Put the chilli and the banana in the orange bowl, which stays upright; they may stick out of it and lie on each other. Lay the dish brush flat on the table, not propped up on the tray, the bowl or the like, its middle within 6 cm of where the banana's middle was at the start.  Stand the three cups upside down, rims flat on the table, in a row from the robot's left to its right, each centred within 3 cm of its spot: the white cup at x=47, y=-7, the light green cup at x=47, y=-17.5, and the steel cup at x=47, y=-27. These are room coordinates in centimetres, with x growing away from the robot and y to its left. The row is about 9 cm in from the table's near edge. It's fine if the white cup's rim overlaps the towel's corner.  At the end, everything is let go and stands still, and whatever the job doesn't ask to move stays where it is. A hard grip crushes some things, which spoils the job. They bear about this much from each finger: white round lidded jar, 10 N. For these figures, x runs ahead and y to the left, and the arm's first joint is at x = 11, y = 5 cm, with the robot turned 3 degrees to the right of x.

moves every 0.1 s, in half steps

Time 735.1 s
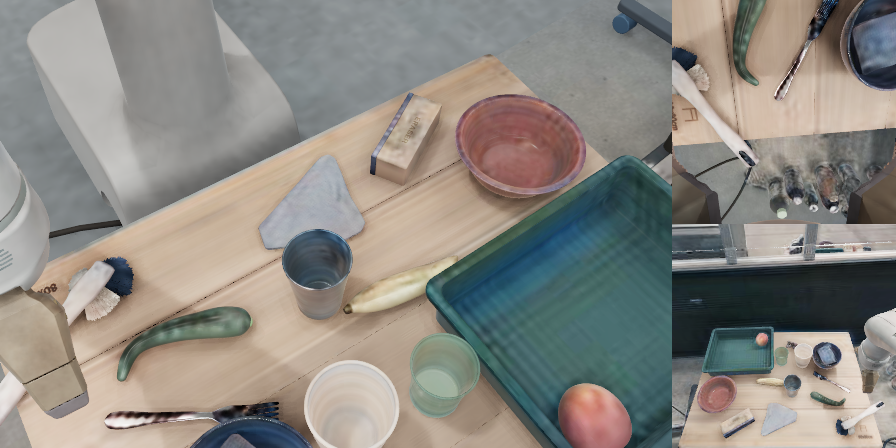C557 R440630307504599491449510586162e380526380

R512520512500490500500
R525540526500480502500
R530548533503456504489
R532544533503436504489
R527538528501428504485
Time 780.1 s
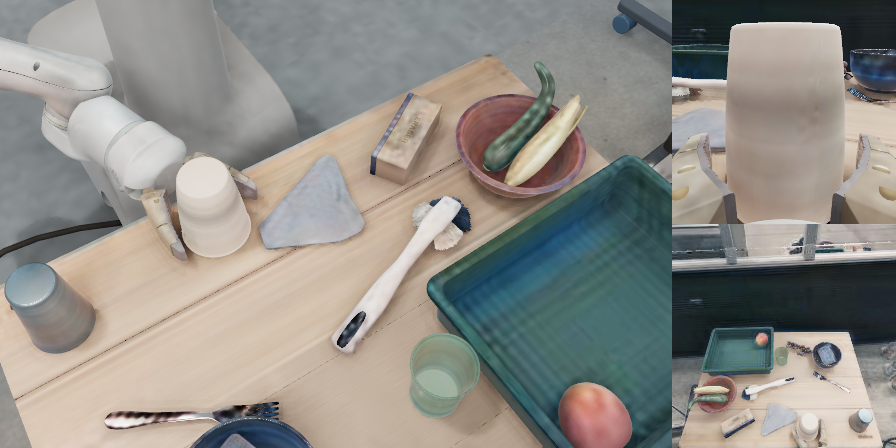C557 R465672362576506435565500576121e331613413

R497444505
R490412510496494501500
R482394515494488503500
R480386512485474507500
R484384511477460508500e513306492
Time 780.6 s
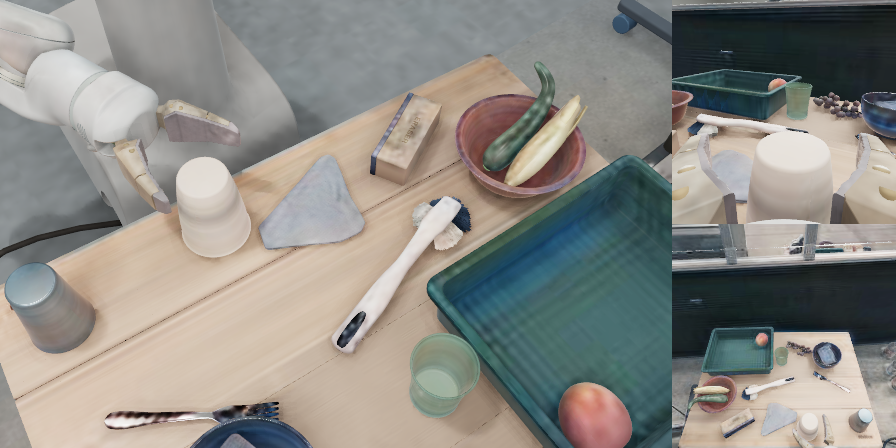C557 R464651366583504444556503583121e328591417

R489414498469446511494
R497440492465434510494
R508468486463428508493
R511484480462428505500
R520490462467430500492
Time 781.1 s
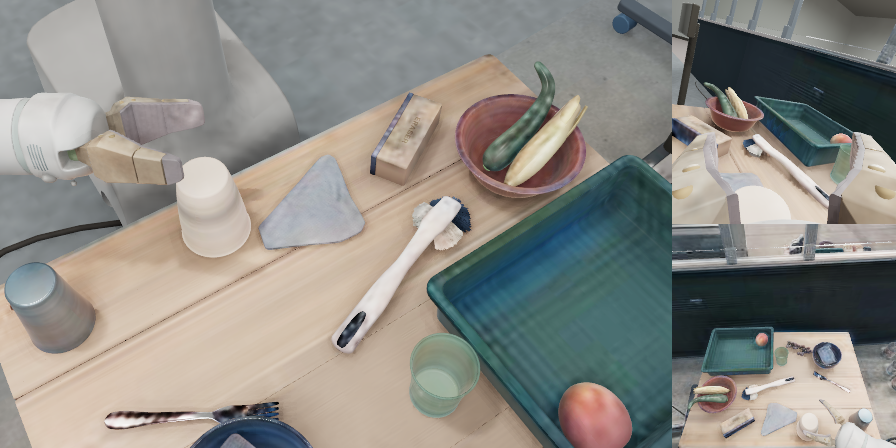C557 R464634364600497506496535594111e356550383

R527490445471432499494
R538486414487454508491
R546484389503478516493
R543484385514506522492
R543488387521526529495
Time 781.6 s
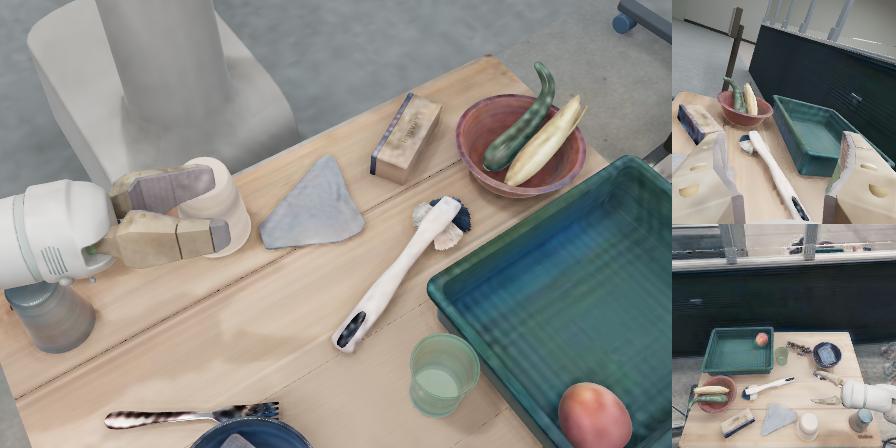C557 R474631340596508527472531591098e382544363

R547496394527534528494
R556504399528536523500
R567530415526532520500
R577548428521528515500
R587568450516520509500
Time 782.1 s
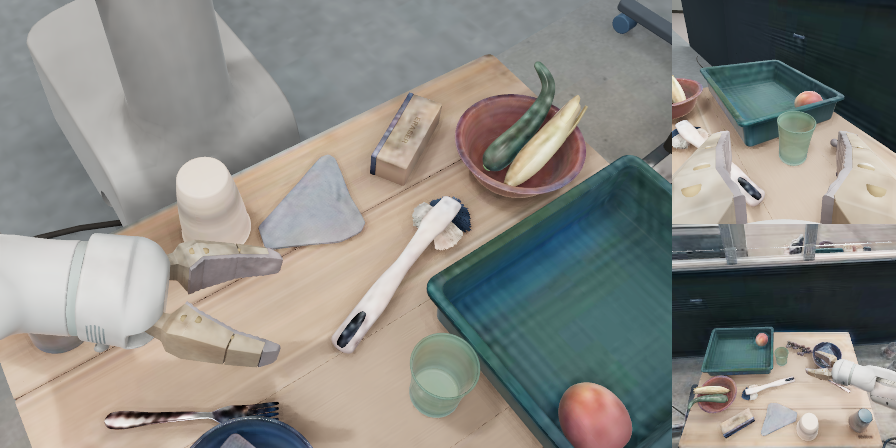C557 R490638317597523501498505600093e392542359

R590578466513514506500
R584582481509508503500
R578580491504504501500
R559566498
R547552500
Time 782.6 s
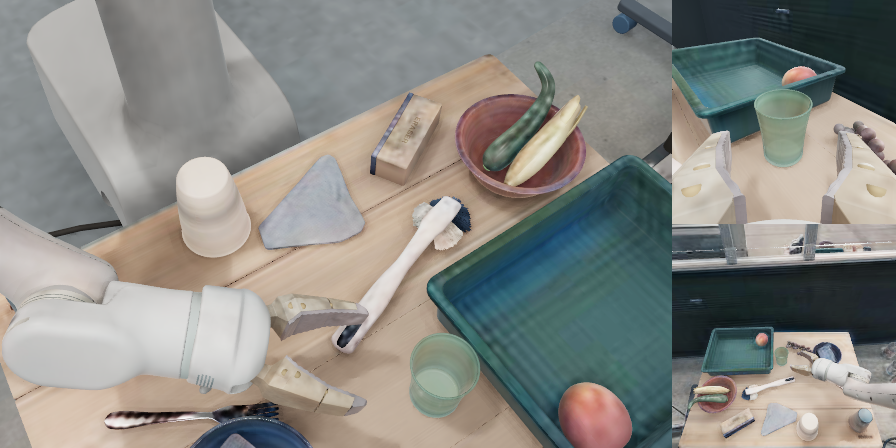C557 R509657312597525496504500600093e402557349

R524528500
R508508501
hold
hold
R518510497
R536522496
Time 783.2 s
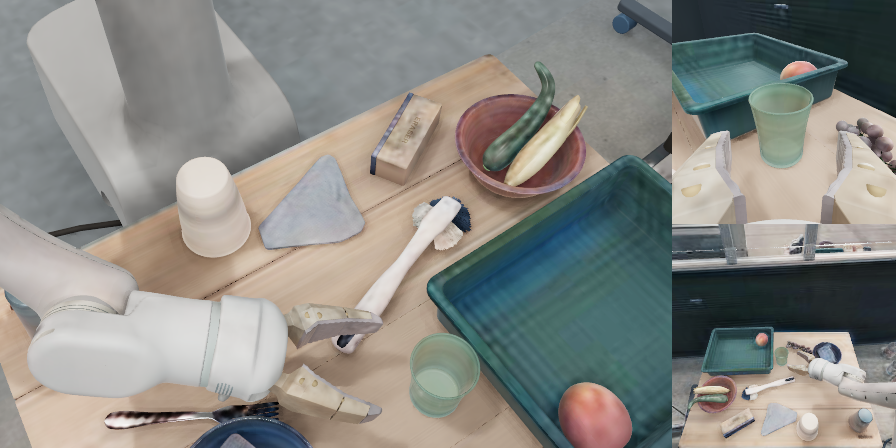C557 R513660312597525496504500600093e405561347

R559532502
R567536501
R567536501
R561534502
R547526502
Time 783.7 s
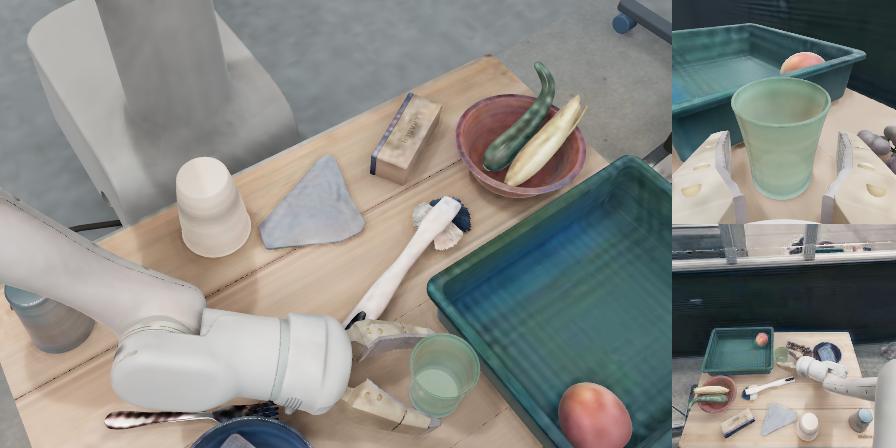C557 R527668312597525496504500600093e414570343

R535520502
R518512499500500500461
R508504501500500500461
R502500500500500500476
R500502500500500500486
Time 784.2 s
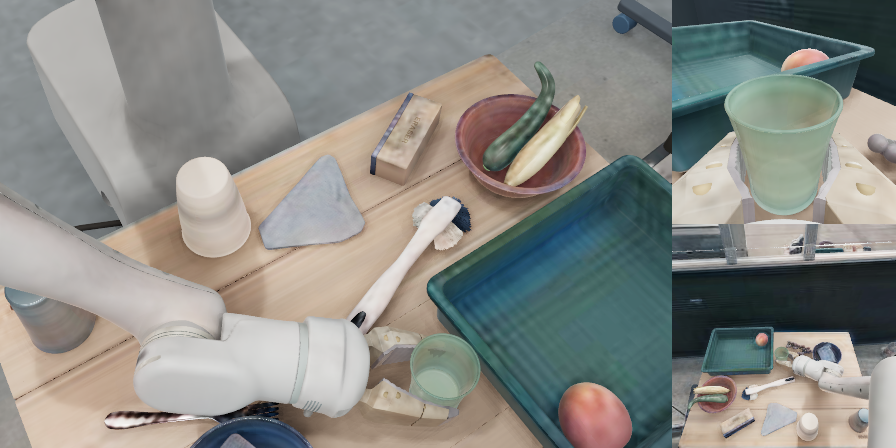C557 R531670312597525497504500600069e416572342

R500502500500500500486
R500500500500500500486
R491478495
R484454491
R464422482495504497490
R448406483493508495490
R426400493490518490490
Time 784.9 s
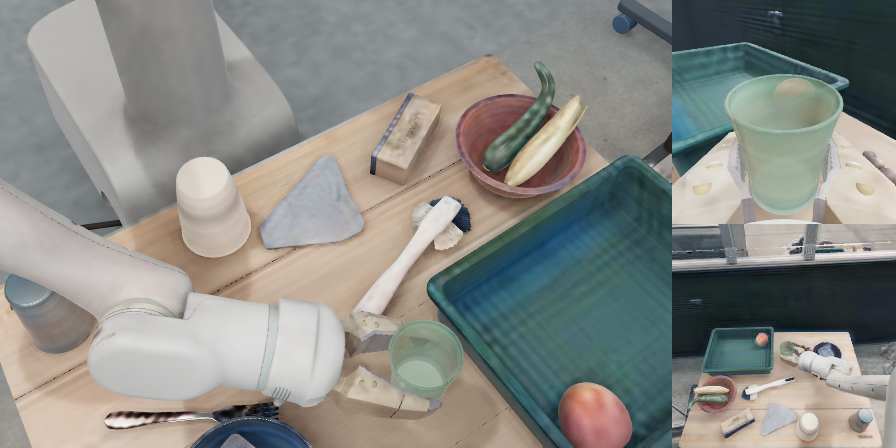C557 R524655309597523492508503600068e406564347

R413400503485524484490
R397412516484530480490
R394420520480534479490
R389434529478536479490
R388440534474538480490
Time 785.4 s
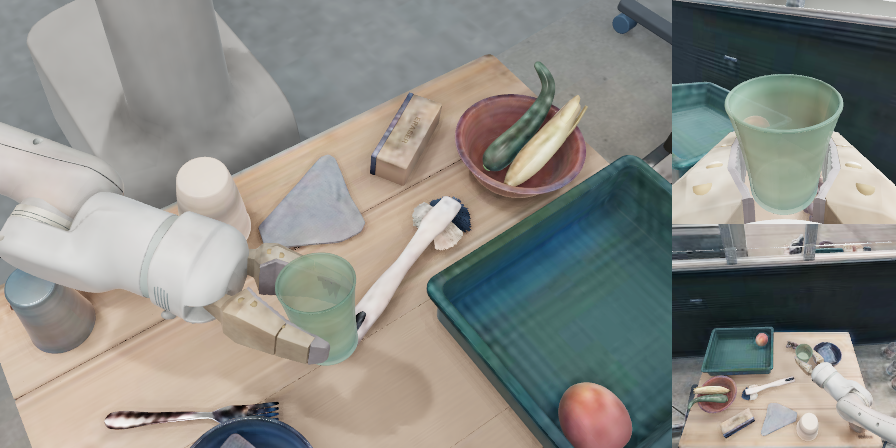C557 R498635314592503462537520591068e365571367

R393450537467538487490
R435472523479524496490
R435472525475524498490
R423468534453532512490
R411478540447536521490
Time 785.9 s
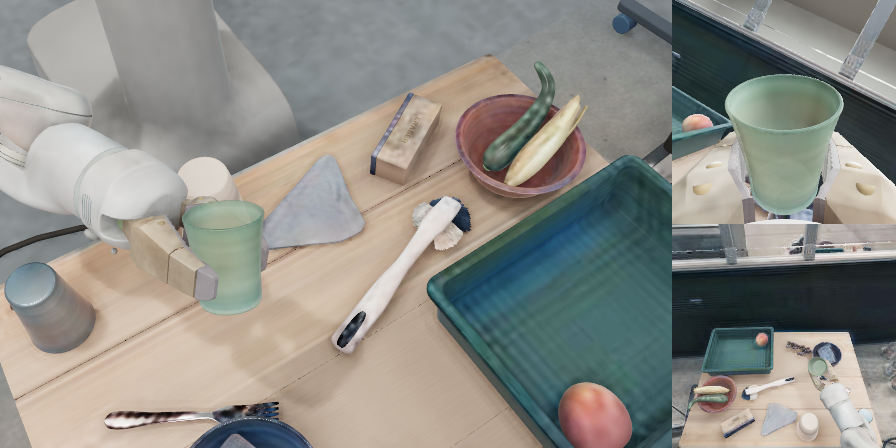C557 R477627322579487440558550564068e345583387

R427482537444532530490
R435492534444530540490
R445500532445528546490
R450502529448526550490e484492525
R458506528450524553490
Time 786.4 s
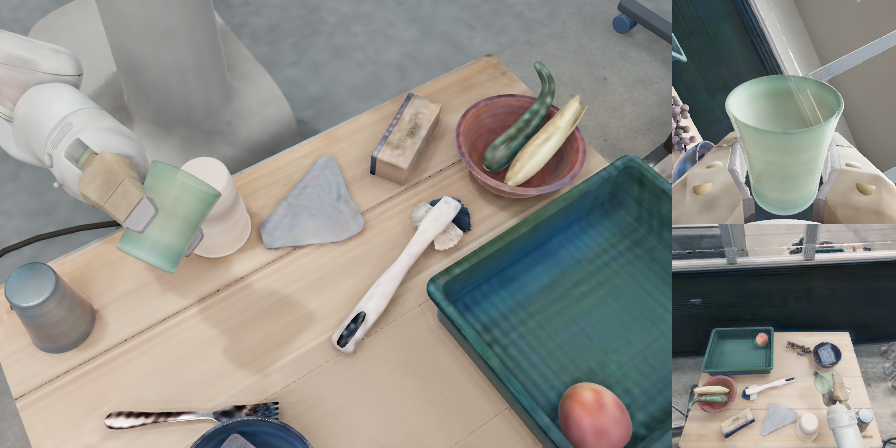C557 R462625330568481429537592511068e340581394

R459506523450524553490
R466510524451522555490
R468512524451520559490
R472516523454518561490
R475516521454518561490
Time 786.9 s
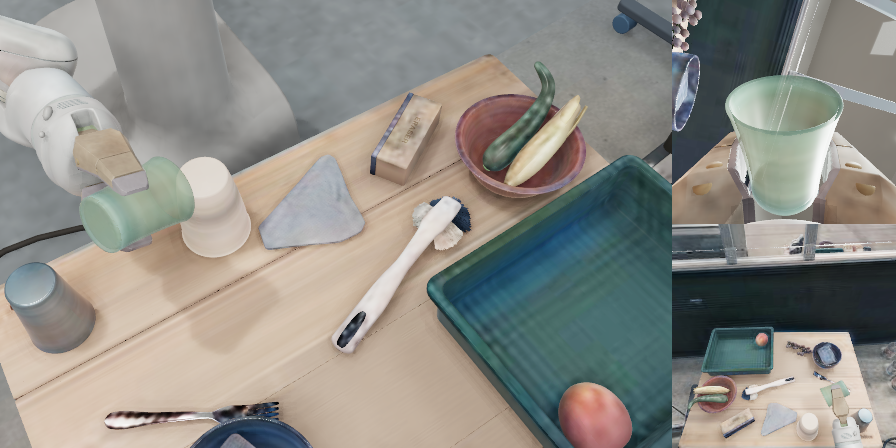C557 R454627336563482424482591463068e339578396

R475520521456518560490e495504505
R475524521456518560490e493508507
R471532521456518560490
R474536523458516562490
R475546523458516562490
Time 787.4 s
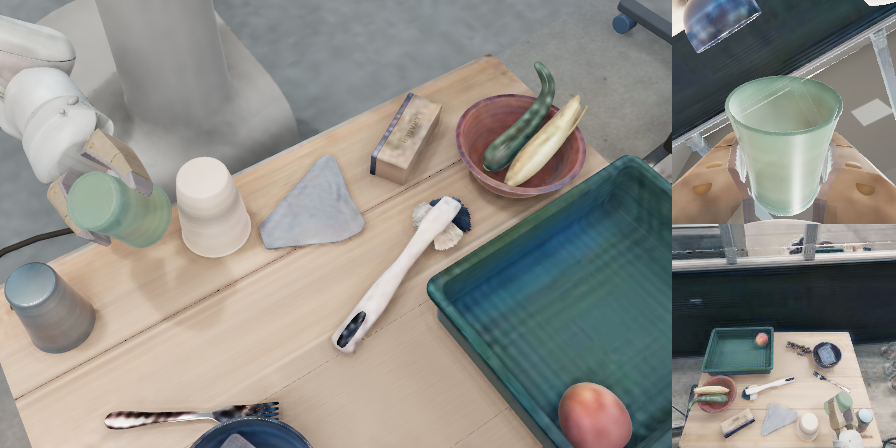C557 R448633340560485421435549442068e338580396

R475554523458516560490
R479576518468512550490
R482592513474510539490e493580497
R491584508486506523490e496580499
R494574503497504509490
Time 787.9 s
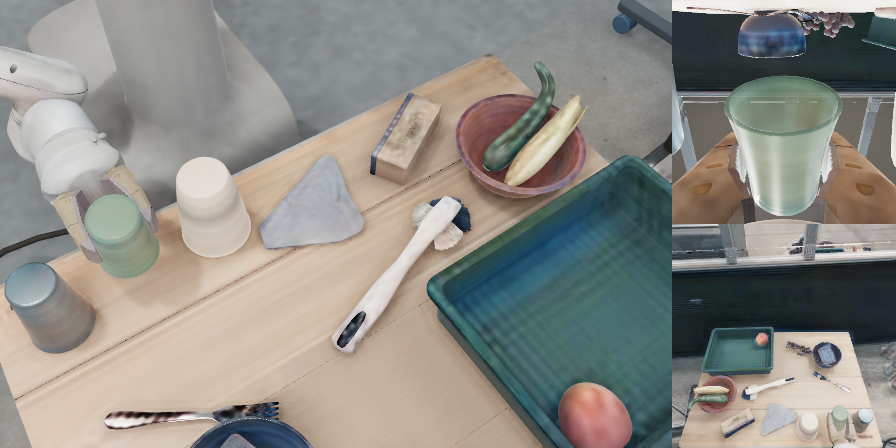C557 R444653344557486419418500442068e337596394

R498538502
R498514502
hold
hold
R500522500
R500544500
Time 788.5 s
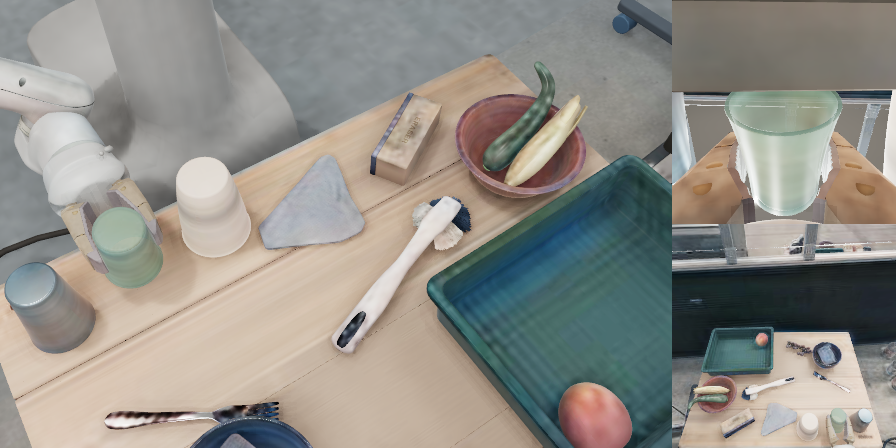C557 R443657345557486419418499443068e338601393

R500542500
R500528500
R500512500500500498520
R500506502500500498520
R500502500500500500514
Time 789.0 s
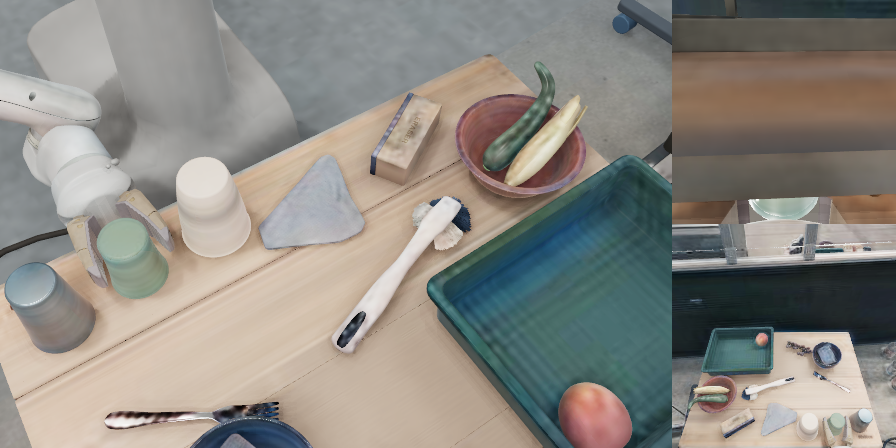C557 R444664345557486419418500443086e339607392

hold
hold
hold
R487494517
R475486533
R465476547
